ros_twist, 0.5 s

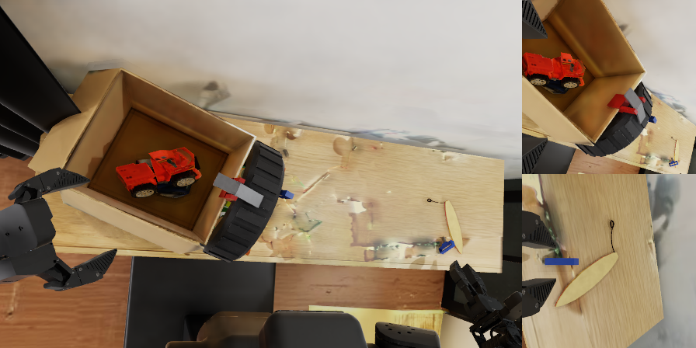R 148 -682 95, 65 -15 -74, -22 -98 0, 38. L 249 302 394, 28 -57 -77, -90 -44 0, 108. Camera 277 230 1019, 9 -27 -96, 8 -96 28

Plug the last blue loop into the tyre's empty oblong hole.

right_twist: {linear: {x: 0.053, y: -0.009, z: -0.070}, angular: {x: 0.00, y: 0.00, z: 0.00}}
right_gripper: {position: 0.038}
left_twist: {linear: {x: 0.000, y: 0.000, z: 0.000}, angular: {x: 0.00, y: 0.00, z: 0.00}}
left_gripper: {position: 0.108}
